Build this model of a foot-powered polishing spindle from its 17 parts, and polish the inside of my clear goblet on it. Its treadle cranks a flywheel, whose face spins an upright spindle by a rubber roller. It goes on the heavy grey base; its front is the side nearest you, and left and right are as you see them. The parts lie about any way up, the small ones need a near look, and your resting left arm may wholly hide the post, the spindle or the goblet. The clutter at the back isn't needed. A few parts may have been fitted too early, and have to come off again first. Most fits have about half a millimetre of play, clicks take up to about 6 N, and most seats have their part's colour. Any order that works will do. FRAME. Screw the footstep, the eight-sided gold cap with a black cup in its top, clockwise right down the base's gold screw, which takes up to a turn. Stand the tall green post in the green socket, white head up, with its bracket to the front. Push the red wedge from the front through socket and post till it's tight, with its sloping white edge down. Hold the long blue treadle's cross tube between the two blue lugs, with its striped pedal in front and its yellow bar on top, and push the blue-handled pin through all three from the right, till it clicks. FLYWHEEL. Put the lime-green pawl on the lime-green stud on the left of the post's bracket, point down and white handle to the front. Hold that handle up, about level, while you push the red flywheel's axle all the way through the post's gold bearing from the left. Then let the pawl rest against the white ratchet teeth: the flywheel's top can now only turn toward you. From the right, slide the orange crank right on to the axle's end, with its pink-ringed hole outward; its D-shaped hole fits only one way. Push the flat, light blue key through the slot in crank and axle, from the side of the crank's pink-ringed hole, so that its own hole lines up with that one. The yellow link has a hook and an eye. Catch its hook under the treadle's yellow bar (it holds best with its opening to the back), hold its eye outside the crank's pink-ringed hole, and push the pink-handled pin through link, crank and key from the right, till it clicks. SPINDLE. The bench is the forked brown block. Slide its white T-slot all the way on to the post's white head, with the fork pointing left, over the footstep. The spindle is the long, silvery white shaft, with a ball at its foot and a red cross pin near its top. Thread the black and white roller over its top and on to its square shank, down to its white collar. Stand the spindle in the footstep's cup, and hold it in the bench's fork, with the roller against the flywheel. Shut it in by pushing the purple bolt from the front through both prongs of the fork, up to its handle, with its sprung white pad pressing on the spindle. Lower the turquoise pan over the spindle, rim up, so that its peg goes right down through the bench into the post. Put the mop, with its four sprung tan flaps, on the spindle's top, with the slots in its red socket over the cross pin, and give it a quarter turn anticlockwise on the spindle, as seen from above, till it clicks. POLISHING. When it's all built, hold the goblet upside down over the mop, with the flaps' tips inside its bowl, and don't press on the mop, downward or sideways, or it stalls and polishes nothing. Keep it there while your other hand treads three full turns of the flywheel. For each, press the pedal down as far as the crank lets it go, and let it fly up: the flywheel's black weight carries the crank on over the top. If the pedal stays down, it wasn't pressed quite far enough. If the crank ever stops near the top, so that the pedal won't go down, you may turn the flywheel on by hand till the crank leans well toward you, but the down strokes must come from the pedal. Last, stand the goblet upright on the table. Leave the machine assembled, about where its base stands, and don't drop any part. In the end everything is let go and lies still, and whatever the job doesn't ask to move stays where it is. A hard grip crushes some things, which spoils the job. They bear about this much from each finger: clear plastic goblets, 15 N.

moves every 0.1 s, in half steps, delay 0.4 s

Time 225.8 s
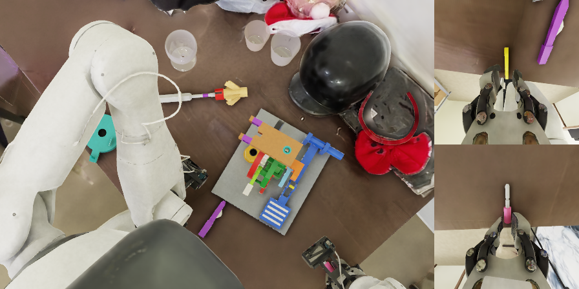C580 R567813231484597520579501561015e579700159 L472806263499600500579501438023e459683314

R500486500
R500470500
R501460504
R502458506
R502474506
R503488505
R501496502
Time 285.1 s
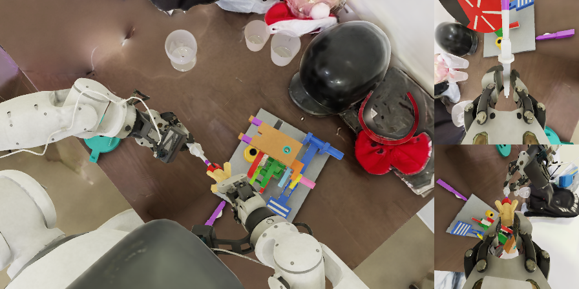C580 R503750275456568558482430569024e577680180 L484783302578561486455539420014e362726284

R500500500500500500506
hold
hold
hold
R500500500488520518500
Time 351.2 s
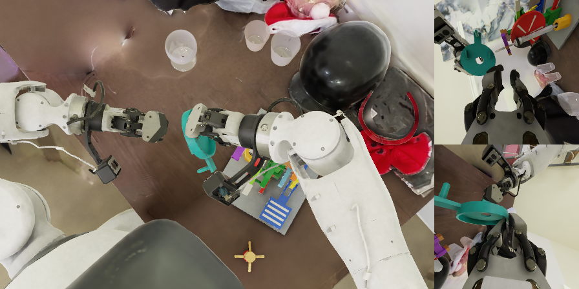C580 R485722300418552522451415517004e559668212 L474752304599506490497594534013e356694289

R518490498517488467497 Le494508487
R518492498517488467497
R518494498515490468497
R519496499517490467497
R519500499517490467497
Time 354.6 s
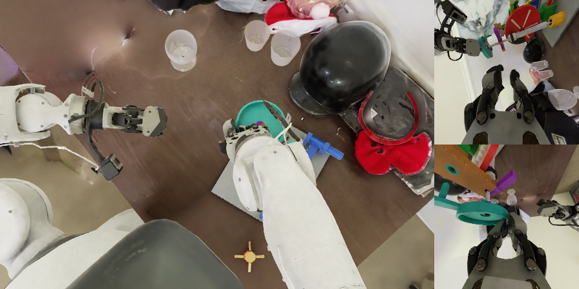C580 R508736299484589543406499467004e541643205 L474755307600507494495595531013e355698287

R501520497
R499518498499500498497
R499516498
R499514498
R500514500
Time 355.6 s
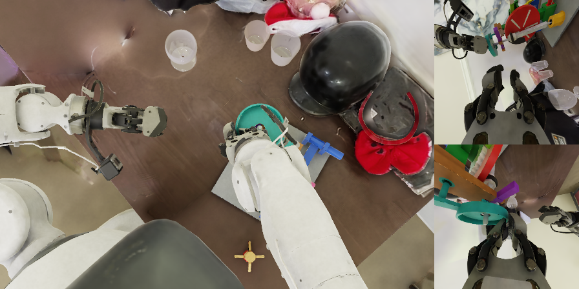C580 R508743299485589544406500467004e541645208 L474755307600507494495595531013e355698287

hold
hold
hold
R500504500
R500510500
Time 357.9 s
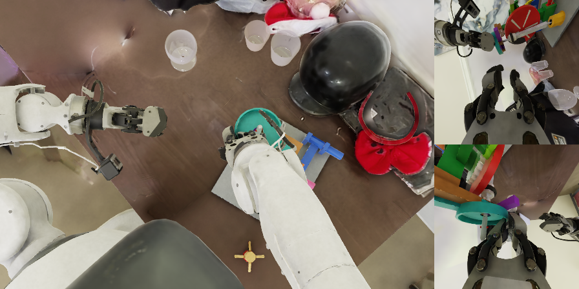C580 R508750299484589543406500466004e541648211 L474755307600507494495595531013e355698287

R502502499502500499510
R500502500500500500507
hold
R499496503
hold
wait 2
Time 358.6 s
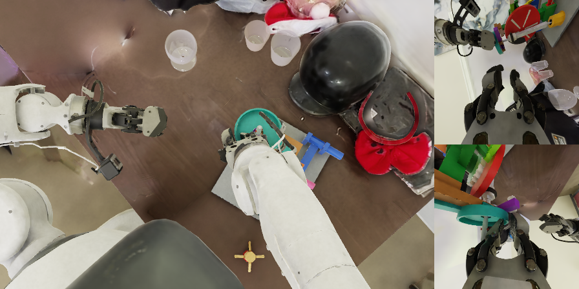C580 R508751298484589543406500466013e542648211 L474755307600507494495595531013e355698287

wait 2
R507476488 L513514477508508512524
R512454475 L530530454516516521524
R512462482 L524514465512512514515
R530478480500508507500 L520510472509510511500
R552484470497514514500 L522516468512512514500
R569484466496520515500 L527518461513514516500
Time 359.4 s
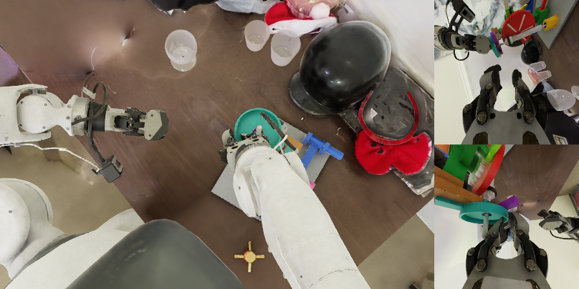C580 R509748296484589543406500466013e543647208 L475758304599513491491593535028e356698288

R543490478498512508500 L517508475508508509500
R543494478499512510500 L518508476508510509500
R555496471497516514500 L522516471512512514500
R571498465497520517500 L525514462514514514500
R545498477498512511500 L517506475508510509500
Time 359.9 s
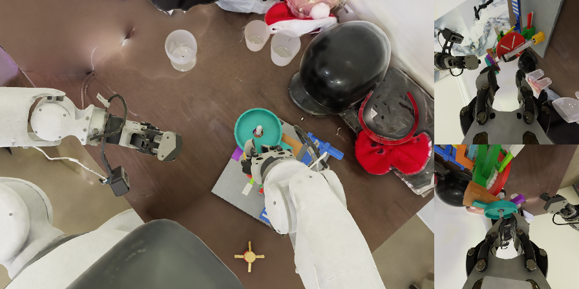C580 R518742290481588544404491474013e549645197 L480763295595527483483588545037e358697293

R545500477497512509500 L517506475507510507500
R555500471497516514500 L519516471512512514500
R571502465497520517500 L522516461513514516500
R547502476498514511500 L517508475508510509500
R546500479498514508500 L517506475508510509500
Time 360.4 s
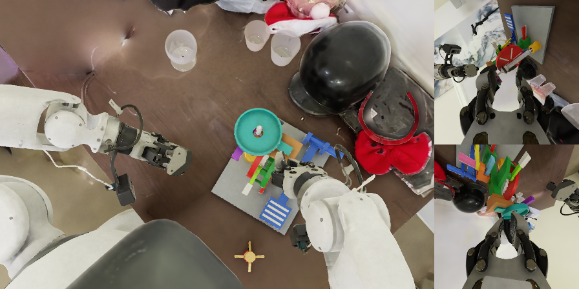C580 R530740284476586545403480486013e556647187 L484767289589539478478581554037e363696299

R556500472497516514500 L520512472512512514500
R569502466497518517500 L525512462513516513500
R548502478498512511500 L517506475509512506500
R548502478498514511500 L516508473508512509500
R558504471497516514500 L518514469510512515500
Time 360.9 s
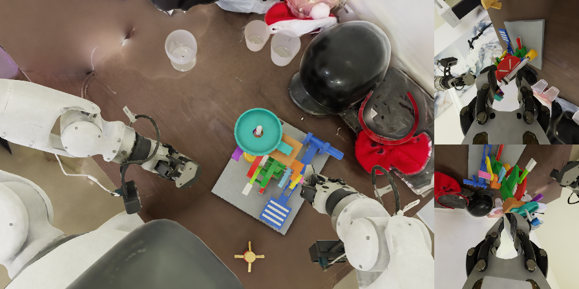C580 R543740277472584546405469499013e561650178 L488771282581553475473573563037e372693309

R572506467496520515500 L522512461512516514500
R546502479497514509500 L516506473508510509500
R546502479499514510500 L517506475508510509500
R556502472497516514500 L519512471511514512500
R572506464497520517500 L523512463513516516500
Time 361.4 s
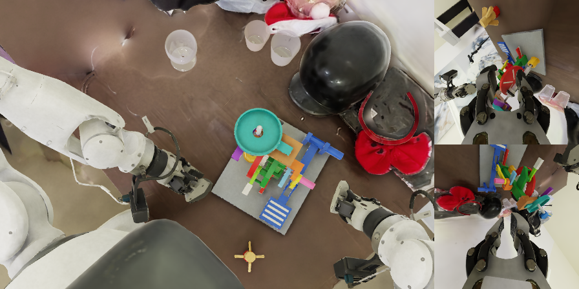C580 R557741270467581548411457512013e565655169 L493775275572564472472563573037e387690319

R546504479499512510500 L515508476508510509500
R519506490499506503500 L521510467511514512500e573502512
R501502497 L527520458517518522500
R501502497e497494507 L540516445519526521500
L540518445520526523500
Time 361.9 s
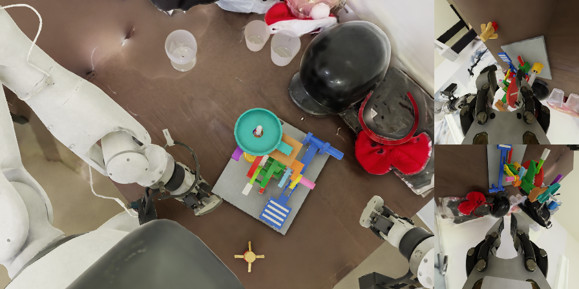C580 R570741264465578551418448524013e568659163 L497778269561574472473553580037e406687325

L541518449520522523500
L540516447520522523500
L541518449520522523500
L543518450520522523500
L542516455519520521500
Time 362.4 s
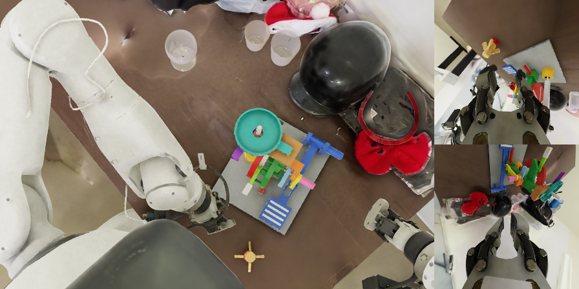C580 R571741263465578552419447526013e568660162 L503783258539589476478534591037e434685324

L537512461517516518500e594468418
L531510470513512513500e575468424
L519506490511508505500
L513506491508506504500
L510508486507506507500
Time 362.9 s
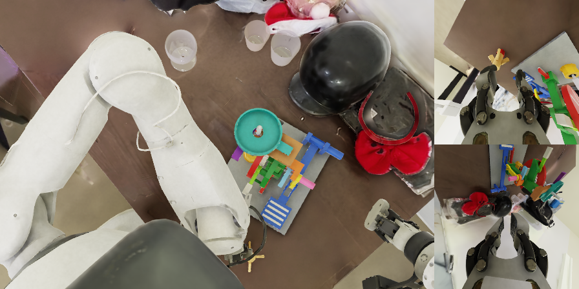C580 R571741263465578551419447526013e568660162 L511788246515598487490515598037e464683310

L515508483507506507500e533486452
L513506487506504506500e528486455
L513504491508504504500
L511506491506504506500
L509506489505504504500
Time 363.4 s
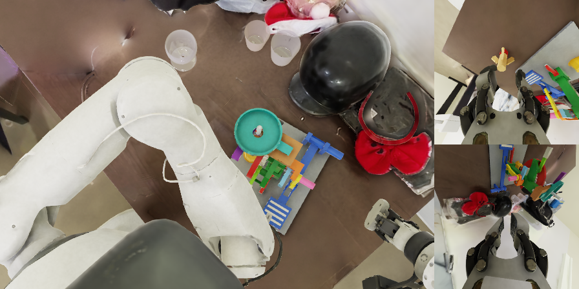C580 R571741263465578551419447526013e568659163 L515790242506600494496506600037e475679298

L509504492505504504500
L506502494
L505502497
hold
hold
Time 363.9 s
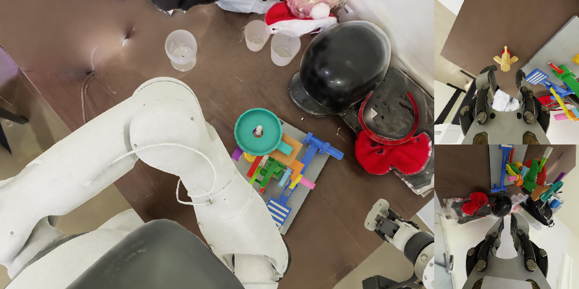C580 R571741263465578551419447526013e568659163 L517791240501600499499501600037e480677290

hold
L502522499499502503500
L502542499
L497532499499500503500
L498522497
L502522499499500503500
L499516498499500503463e501524504
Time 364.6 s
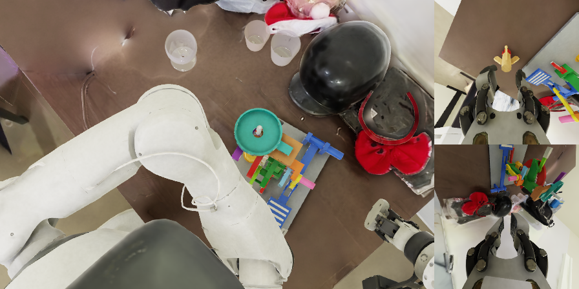C580 R571741263465578551419447526013e568659163 L518794239500600500500500600037e482679287

L499506498500500500463e498516508
L499500496498498501476
L499500496500500500478
L501500497500500500478
L501500497499500498478
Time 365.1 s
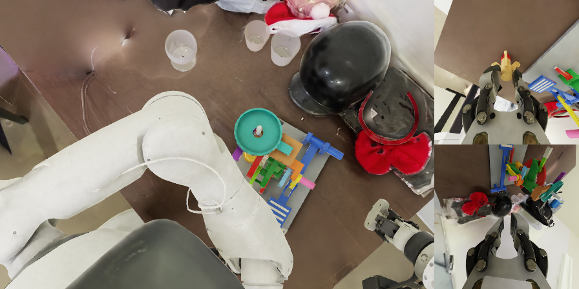C580 R571741263465578551419447526013e568659163 L518800240498600500500500600023e483684287

L499484498
L499470498
L501462502
L502462503
L502476503
L504490502
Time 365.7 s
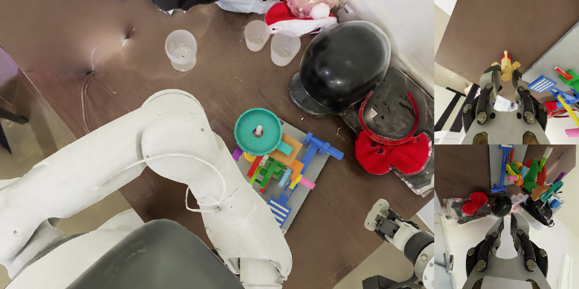C580 R571741263465578551419447526013e568659163 L518798239498600500500500600022e483683287

hold
hold
L502462525499506503490
L503424548498510504490
L512404562499512498490
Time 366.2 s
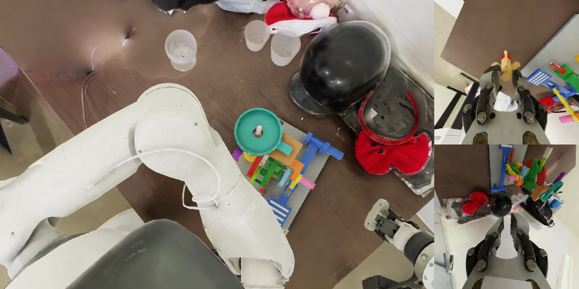C580 R571741263465578551419447526013e568659163 L518792239498600500500500600022e481678289

L510404558501512497490
L509404557501512497490
L510404555499512496490
L509404557499512496490
L509406557501512497490
L508406559502512496490
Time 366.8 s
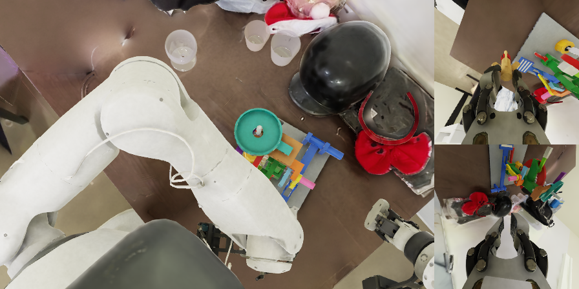C580 R571741263465578551419447526013e568659163 L518773250496600498510502599022e472664293

L509406561501512494490
L508408562502512496490e447474518
L507412565502512496490
L507416568502514496490
L504418574504514495490
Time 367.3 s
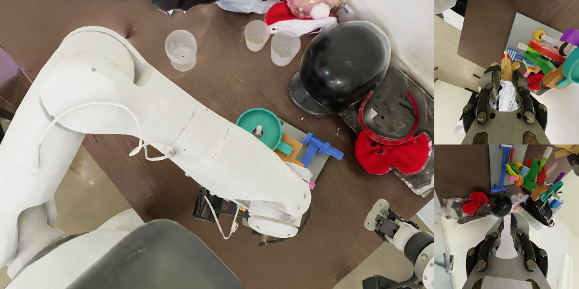C580 R571741263465578551419447526013e568659163 L519750264497600498522503597022e458651298

L503426580504514495490
L500434587503516498490e466478496
L499460570502512499490e476478489
L499482553503506498490
L497496535502506499490
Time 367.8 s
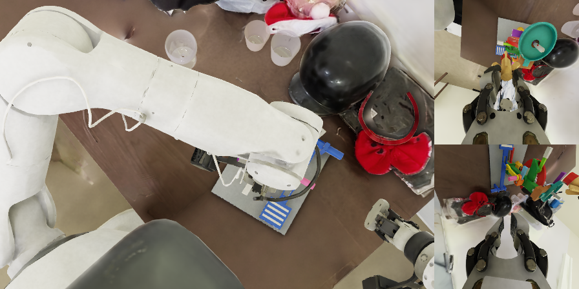C580 R571741263465578551419447526013e568659163 L519729282498600501536500593022e447646301

L500498529502506499490
L498500523e497486485
L498500518500502500490e498480479
L497496521502502499490
L499498520502504499490
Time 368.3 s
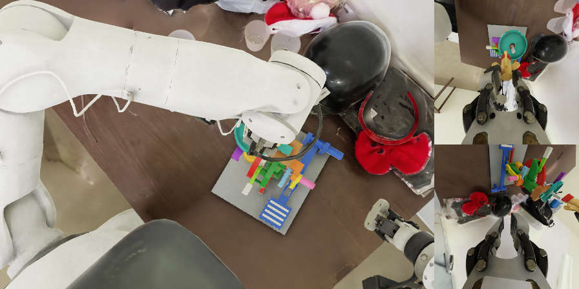C580 R571741263465578551419447526013e568659163 L519722296500600502545498589022e442643301

L499498517
L502498513e502488484
L501500509e502488484
L500498507
hold
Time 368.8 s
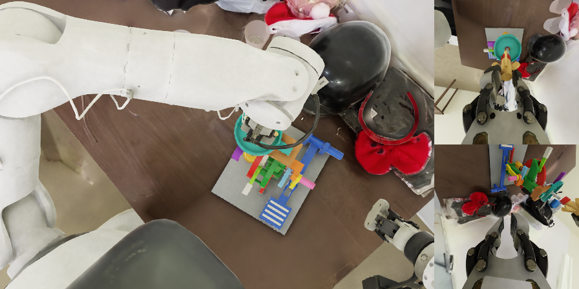C580 R571741263465578551419447526013e568659163 L518722300500600503548497588022e441641300

hold
Le503484476
Le510468450
L499498506e514464438
L499498506e516468434
hold
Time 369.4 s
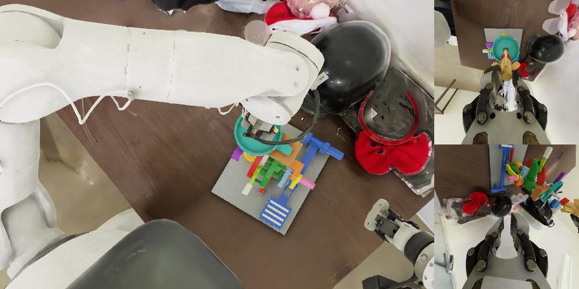C580 R571741263465578551419447526013e568659163 L518722301500600502548498588022e442640297

L499496503
hold
hold
hold
hold
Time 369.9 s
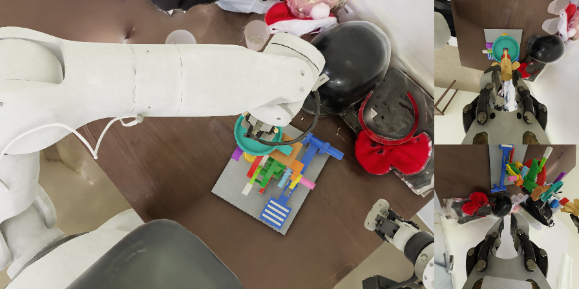C580 R571741263465578551419447526013e568659163 L518722302500600504548497587022e444635288

hold
hold
hold
hold
hold
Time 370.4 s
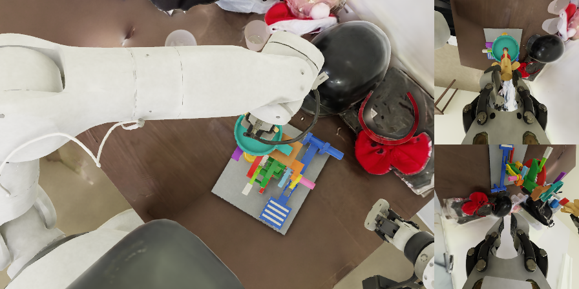C580 R571741263465578551419447526013e568659163 L518721302500600503548497588022e444634286

L500506500499502498490
L498510501
L497510502
L498510501
L500510500
L500510500
L499506503
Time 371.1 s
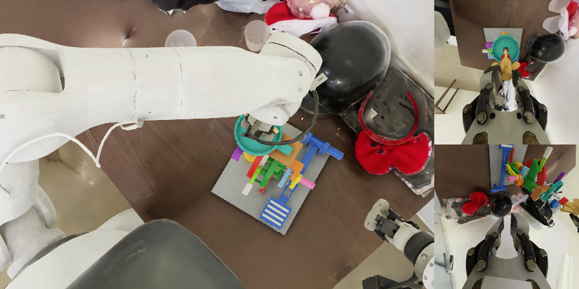C580 R571741263465578551419447526013e568659163 L518722301501600503549497587022e444633286

L499504503
hold
hold
hold
hold
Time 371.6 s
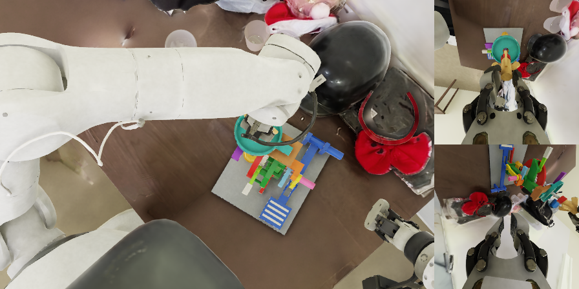C580 R571741263465578551419447526013e568659163 L518724301501600502549497587022e444634286

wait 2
L500508500
L500516500
L499518498
L499516498500502500490
L499514498
L498514497
L499512498
L499512498
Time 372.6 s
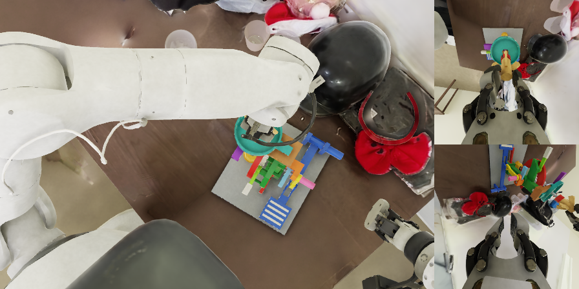C580 R571741263465578551419447526013e568659163 L518727302501600503549497587022e445634287

L499508498
L499504498
hold
hold
L499504498
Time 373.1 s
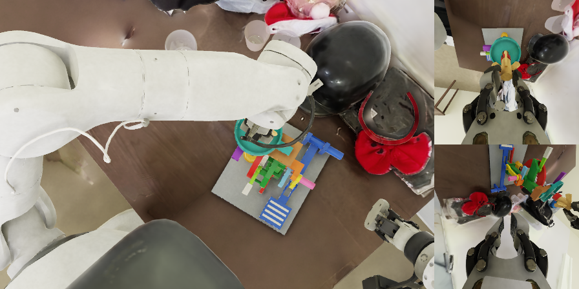C580 R571741263465578551419447526013e568659163 L518730302502600503549497587022e446635287

L500508500
L500508500
L500508500500502500490
L500506500
hold
hold
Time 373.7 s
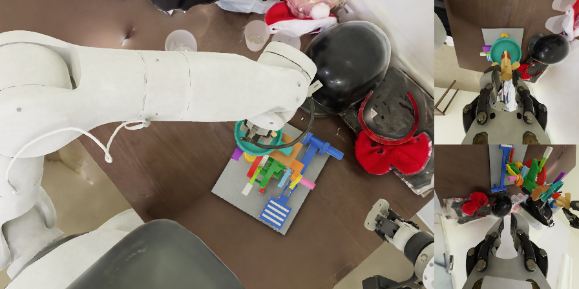C580 R571741263465578551419447526013e568659163 L518731301501600503550497587022e446635287

hold
L504502499498496504490
L512500499499492506490
L508500502501480504490
L503500501501466502490
L499500503500462500490
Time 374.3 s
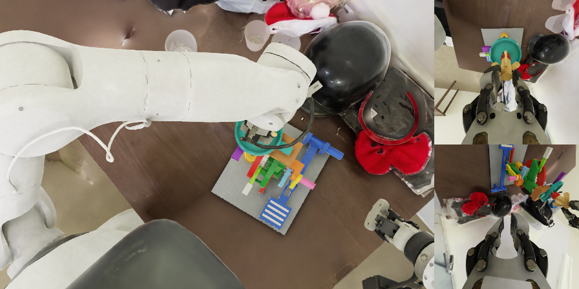C580 R571741263465578551419447526013e568659163 L519731302501600503550497587022e447635287

L499500503501462502490
L499500503501462502490
L498500501501462502490
L498500501500462500490
L498500501500462500490
